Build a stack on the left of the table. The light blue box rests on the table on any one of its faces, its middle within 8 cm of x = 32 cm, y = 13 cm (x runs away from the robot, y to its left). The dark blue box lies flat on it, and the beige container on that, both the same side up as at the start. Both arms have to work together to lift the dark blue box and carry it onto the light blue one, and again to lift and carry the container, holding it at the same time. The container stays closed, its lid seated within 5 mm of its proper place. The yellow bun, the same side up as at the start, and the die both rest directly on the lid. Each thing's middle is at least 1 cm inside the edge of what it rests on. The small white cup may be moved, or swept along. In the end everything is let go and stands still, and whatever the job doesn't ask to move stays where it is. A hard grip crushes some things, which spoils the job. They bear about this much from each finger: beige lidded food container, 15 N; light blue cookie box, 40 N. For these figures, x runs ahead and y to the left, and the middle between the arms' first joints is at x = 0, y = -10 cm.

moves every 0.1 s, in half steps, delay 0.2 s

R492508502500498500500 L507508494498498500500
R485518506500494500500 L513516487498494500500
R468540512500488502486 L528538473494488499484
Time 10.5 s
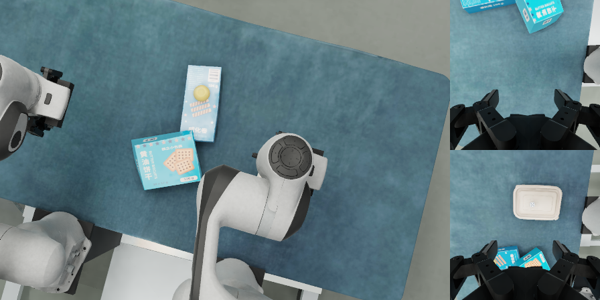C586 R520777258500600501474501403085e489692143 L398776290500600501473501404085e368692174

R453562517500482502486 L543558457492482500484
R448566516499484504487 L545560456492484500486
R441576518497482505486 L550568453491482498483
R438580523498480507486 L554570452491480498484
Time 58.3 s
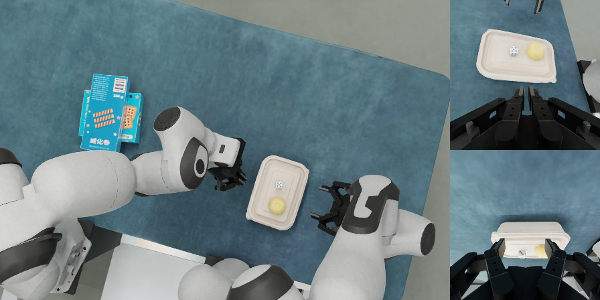C586 R555828237446582520467501406062e517687190 L505826250550578463471474408008e408693233

R498498482499494502500
R496498484499494502500
R496498484499494502500
R496498484499494502500
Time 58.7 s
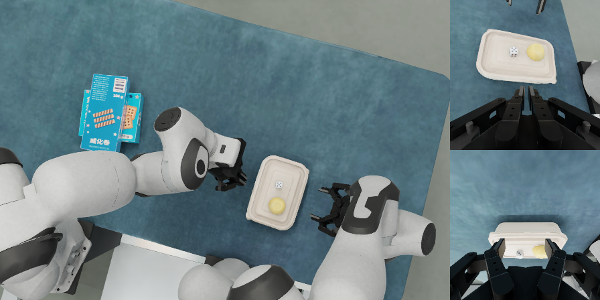C586 R555828236446582519468501405062e517687190 L506827250550579463472474408008e408693233

R496498484499494502500
R496498484499494502500
R496498484499494502500
R499498488
R500498492
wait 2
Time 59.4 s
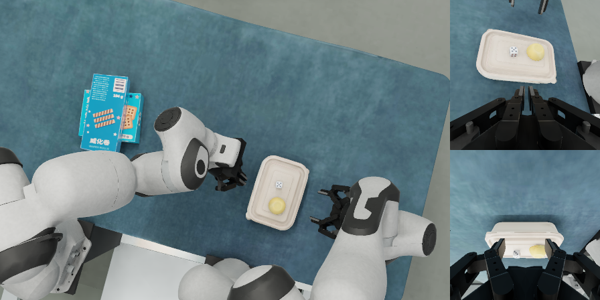C586 R554828234445582517470500405062e518687190 L506827250549579463472474408008e408693233

hold
hold
R496514501 L500514500
R494530501 L502528500
R490558502 L505558497
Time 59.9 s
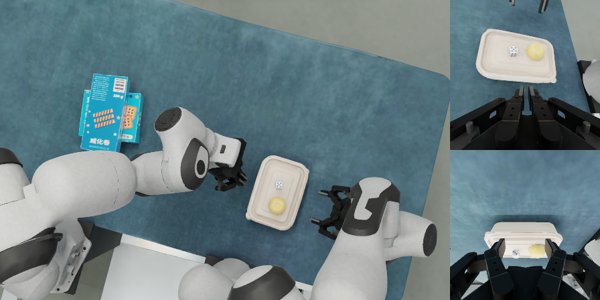C586 R554828234445582517470500404062e518687191 L505827250549579463472474408008e409694234

R487584505 L511580495
R490586509 L515578494
R482592512 L523580492
R479592517 L529578493499502494500
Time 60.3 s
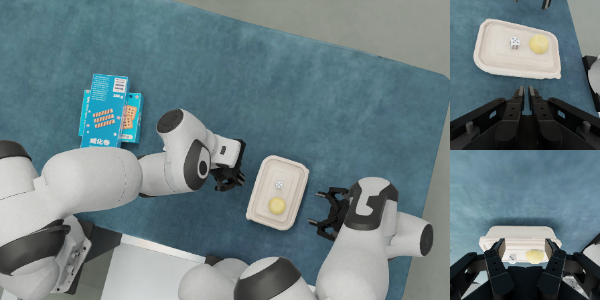C586 R553834233444581516472500404062e521688194 L505834250547580463472474408008e411696237

R476576522501506498500 L537562491501500494500
R475560524501506498500 L541548490501500494500
R477540524501506496500 L541530492500500492500
R481526525501506496500 L537516493500500492500
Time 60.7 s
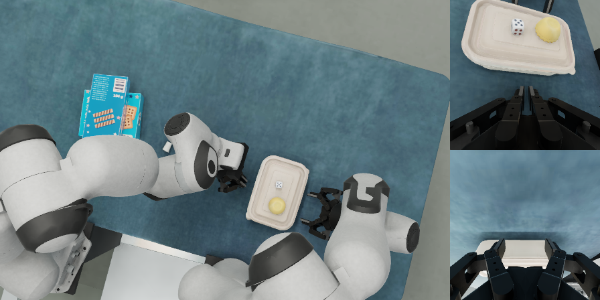C586 R549846233442580516472499404062e527693203 L507846248546580462471473408008e418704245

R483516525501506494500 L532504495502498493500
R483510523501506494500 L531504491501498494500
R500500500500500500500 L500500500500500500500
R500500500
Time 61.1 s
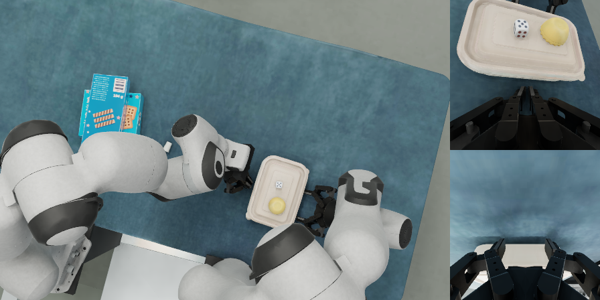C586 R547848234442580516472499404062e528694206 L511847248547580462471473408008e421707247

hold
hold
hold
hold
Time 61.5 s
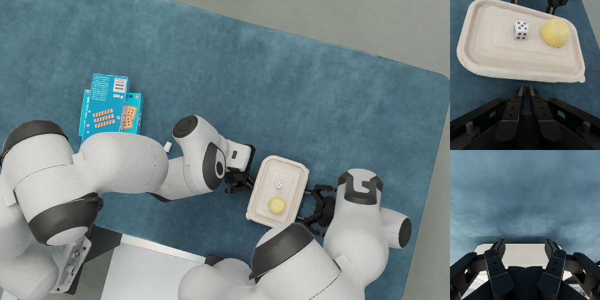C586 R547848235442580516472499404062e528694206 L511847248547580462471473408008e421707247

R500500502500502498500 L498498500
R501498506 L500496498500500498500
R498496509501504496500 L503492495499500496500
R495496514501506494500 L507490494501498494500
R491496514501506494500 L511490493
R485496516501506494500 L516490490
R479496517501506494500 L522490489
R472496519501506494500 L528492489
R470492520501506494500 L531490493
R469490518501508494500 L533490492
R473470517501508494500 L529474493
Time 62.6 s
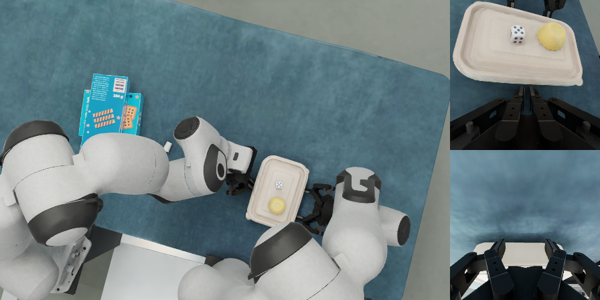C586 R545848235442580515474499403062e528694206 L513846246547579462470474408008e421707246

R473452515501510494500 L527454494
R472426513501508496500 L528426495
R469406509501508496500 L525400492
R465406506501506498500 L520396487
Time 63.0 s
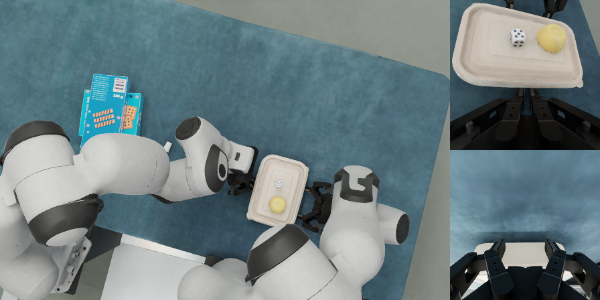C586 R546846237444581515473499404062e525692203 L514845247548580463472474408008e420706245

R458416504 L512404483
R451442501 L506428480
R451464499499504504500 L503448477
R450480498498502507500 L505464476
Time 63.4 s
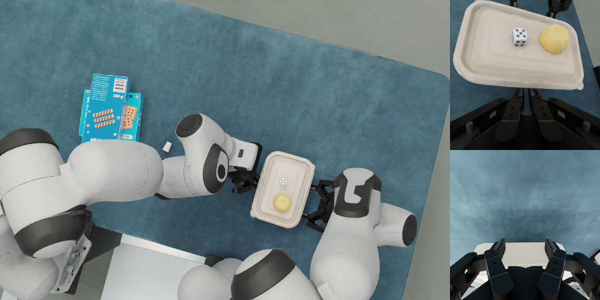C586 R548835238447583517471501404062e520688195 L516835249549579464473475407008e417702242

R454488499498502507500 L507472476
R457488500498502507500 L509472477
R457488500497502505500 L511470479
R459488502497502505500 L511470479
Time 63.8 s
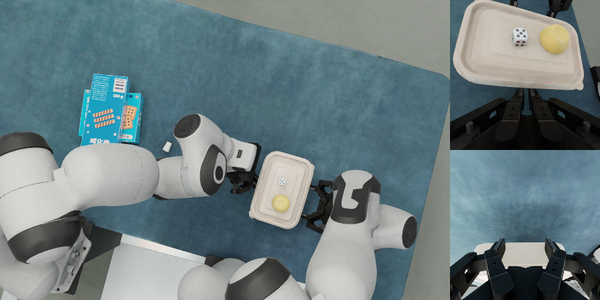C586 R547834237446583517472501404062e517687193 L515835248549580464473475407008e416700240

R459488502497502505500 L511470479
R450484506499502504500 L504468483
R441482510499502504500 L495464487
R414474520 L468456497
R393464534499500504500 L447448509497500497500
R374456542 L426440518
R366452549501500504500 L417436524499498496500
R363452547 L415432524501500494500
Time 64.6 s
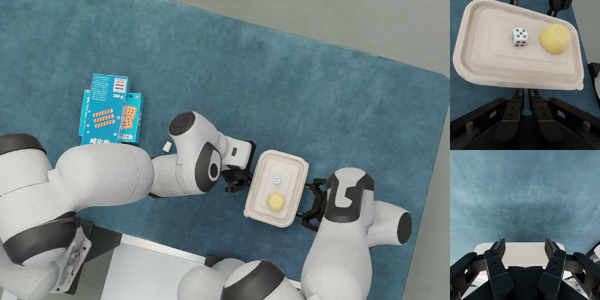C586 R541833240445582515473499404062e515686191 L508833250548580464474473407008e412697239

R389462533 L443440512501500494500
R392466530502504501500 L445442509502502491500
R390466530 L445444509502502491500
R381466535502504501500 L436442515502502491500
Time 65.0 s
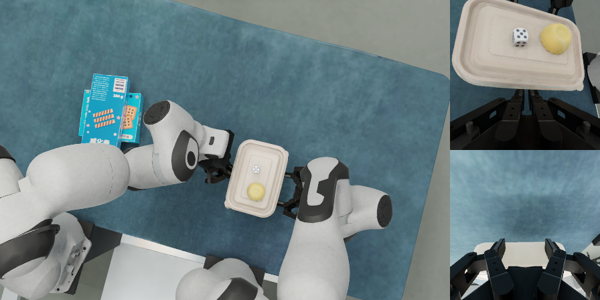C586 R529828246444582513476499403062e508684186 L496829255548580465477473407008e405692234

R394470529 L449446510500502492500
R392470530 L445444511500502492500
R388468531502504500500 L443442512502502491500
R380466533 L436440515502502491500
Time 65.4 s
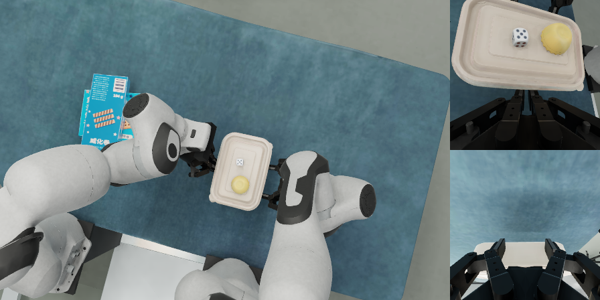C586 R518824251444582512478499403062e504684182 L485826260548580466479473406008e399689229

R395472527 L450446508502502491500
R393474526502504501500 L448446508500502490500
R391476526 L445448509500502490500
R384476530502504501500 L437450513500502490500
